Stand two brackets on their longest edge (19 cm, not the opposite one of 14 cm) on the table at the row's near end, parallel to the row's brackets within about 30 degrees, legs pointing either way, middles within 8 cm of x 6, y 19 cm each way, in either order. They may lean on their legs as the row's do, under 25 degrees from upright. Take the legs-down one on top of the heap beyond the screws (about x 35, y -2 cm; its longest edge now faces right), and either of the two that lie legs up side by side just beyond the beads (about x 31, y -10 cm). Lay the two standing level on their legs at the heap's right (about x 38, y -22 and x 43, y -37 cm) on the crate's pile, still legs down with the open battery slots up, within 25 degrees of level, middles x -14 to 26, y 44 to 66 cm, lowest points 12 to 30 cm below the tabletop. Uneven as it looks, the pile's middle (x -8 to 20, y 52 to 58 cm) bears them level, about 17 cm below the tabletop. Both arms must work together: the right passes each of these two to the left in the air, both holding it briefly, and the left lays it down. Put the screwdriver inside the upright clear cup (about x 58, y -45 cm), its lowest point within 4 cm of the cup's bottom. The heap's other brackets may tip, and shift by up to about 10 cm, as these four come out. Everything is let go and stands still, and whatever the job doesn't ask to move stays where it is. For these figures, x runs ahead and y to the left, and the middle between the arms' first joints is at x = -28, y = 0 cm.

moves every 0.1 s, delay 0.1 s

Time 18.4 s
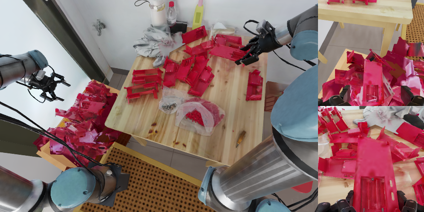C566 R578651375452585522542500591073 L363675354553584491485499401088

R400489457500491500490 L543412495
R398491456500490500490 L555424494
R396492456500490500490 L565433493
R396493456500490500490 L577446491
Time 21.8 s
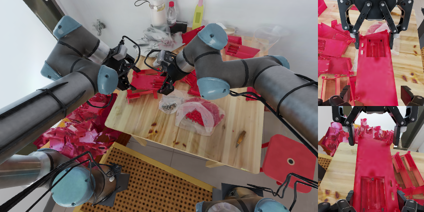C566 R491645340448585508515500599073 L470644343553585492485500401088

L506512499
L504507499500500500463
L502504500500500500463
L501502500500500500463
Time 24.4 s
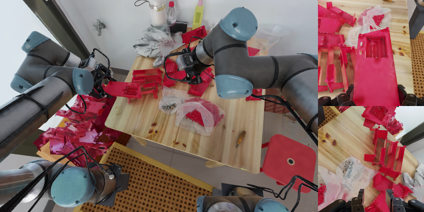C566 R518636346468591528459460582039 L434649336552585492485500401074

R557509521539457471500 L393504477
R557509521539457471500 L392504477
R557509520539457470500 L392505477
R557509520540457470500 L395507478
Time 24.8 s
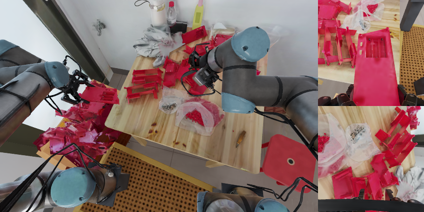C566 R534638352476583550422453541039 L405651331553585492485500401074

R556509520540457470500 L397510479
R556509519540457470500 L404517480
R556509519540457471500 L410523481
R555509519540457471500 L419532483
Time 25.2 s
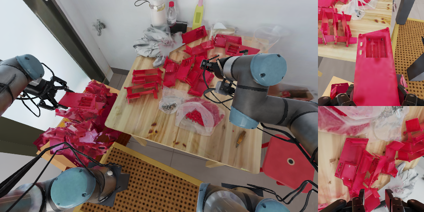C566 R545640357474572565406466500039 L384654327553585492485500401074

R555509518540457471500 L427540485
R550514518537460473500 L438550487
R546519518534463475500 L446558489
R534530518527471480500 L457569491
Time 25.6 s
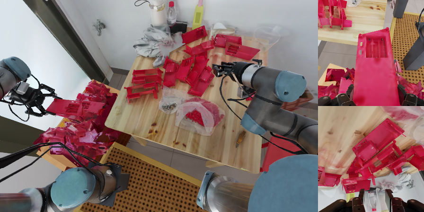C566 R558643361464556575408494460039 L368664323553584492485500401074

R523540518521478485500 L465577493
R511551518514486490500 L475587494
R502560518509492494500 L484595495
R498555516505496497500 L491594497
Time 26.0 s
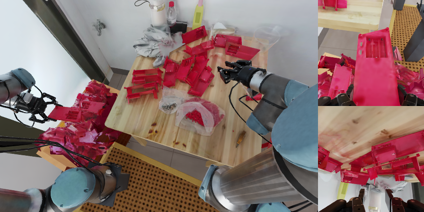C566 R563652366457548576417513445039 L360683322553585492485500401074

R496548513502498498500 L495590498
R496533508 L498573498
R497521505 L499556498
R498512502 L500537499
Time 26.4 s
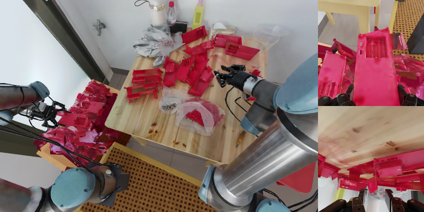C566 R562663369457547577418515444039 L358703322553585492485500401074

R499506501 L500522499
R500503500 L500511499
R500502500 L500505499
L500502500
